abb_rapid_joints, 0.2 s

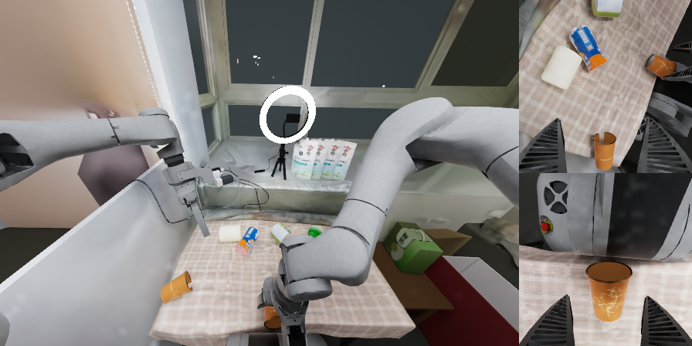R joints 55 -19 -137 -155 -19 -44 57, 237 -41 79, 20 4 -98, -7 100 3, 102. L joints -46 62 96 -108 -34 74 -78, 420 220 222, -21 -26 -94, -83 -46 31, 119. Base. Camera 37 24 668, 86 -2 -50, -1 -100 2
T_ROB_R: MoveAbsJ [55.4,-19.3,-137.3,-154.6,-19.5,-44.1,57.0], vmax, fine, tool0;
T_ROB_R: g_MoveTo 102.2;
T_ROB_L: MoveAbsJ [-46.4,62.1,95.9,-107.6,-33.5,74.3,-78.1], vmax, fine, tool0;
T_ROB_L: g_MoveTo 118.8;
Set_base [0.0,0.0,0.0];

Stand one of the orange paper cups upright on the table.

T_ROB_R: MoveAbsJ [54.5,-18.7,-138.1,-154.1,-20.2,-44.9,56.5], vmax, fine, tool0;
T_ROB_R: g_MoveTo 104.2;
Set_base [-0.2,0.0,0.0];
